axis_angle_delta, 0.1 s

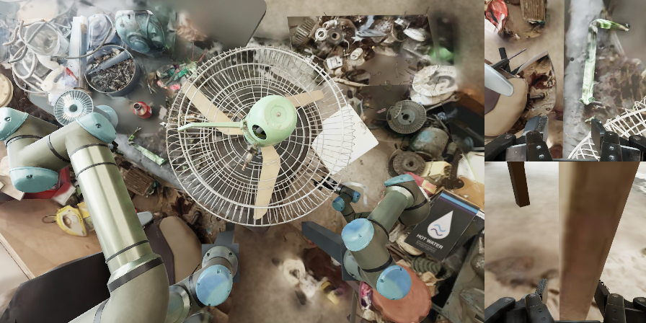R 390 -328 -604, 48 63 -61, 80 -59 2, 56. L 430 649 229, -16 -27 -95, 86 -51 0, 52. Camera 340 212 1006, 10 -1 -99, -2 -100 1

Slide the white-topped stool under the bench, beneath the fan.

right position: -0.2 0.2 -0.1; rotation: 0.71 0.70 -0.01 0.8; gripper: 7.2
left position: 0.0 0.0 0.0; gripper: 5.2
